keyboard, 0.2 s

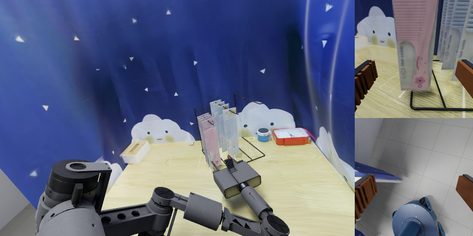R 424 179 -336, 46 83 33, 13 30 -94, 68. L 70 484 562, -26 0 97, 97 0 26, 68. Base. Head 56 32. Camera 596, -10 40 91, 97 24 0

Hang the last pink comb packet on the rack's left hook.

esc
